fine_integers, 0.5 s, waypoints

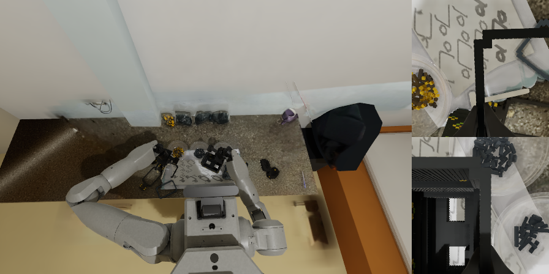R 493 -68 164, 22 36 -91, 88 -48 2, 7. L 464 248 182, -12 -23 -97, -89 47 0, 5. Camera 31 24 1465, 43 -2 -90, -4 -100 0
49252,-6844,16383,-24808,-14733,-5613,688,46382,24758,18203,15045,-24888,1938,541

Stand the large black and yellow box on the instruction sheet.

46125,-1822,11160,-24837,-14394,-5445,0,46823,25043,18911,14487,-25191,1864,0
